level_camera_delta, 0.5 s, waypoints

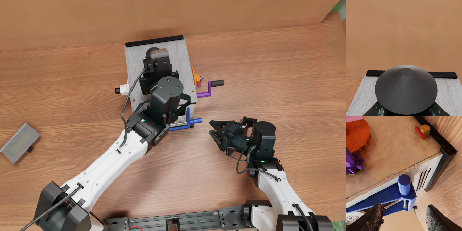R 126 819 247, -74 38 56, 7 86 -50, 36. L -56 617 385, -18 18 97, 98 -1 19, 30. Camera 947, -1 94 34, 100 1 0

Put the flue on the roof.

R500500500500500500499 L506498496500502500470
